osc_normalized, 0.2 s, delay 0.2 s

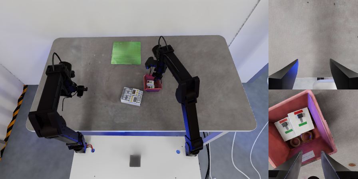R 433 -136 86, 2 5 -100, 90 -43 0, 30. L 249 342 149, 0 0 -100, 1 -100 0, 51. Camera -158 -19 968, 49 3 -87, 3 -100 -2

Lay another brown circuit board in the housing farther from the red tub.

[0.120, -0.232, -0.131, 0.025, -0.007, -0.093, 0.31, 0.000, 0.000, 0.000, 0.000, 0.000, 0.000, -0.11]
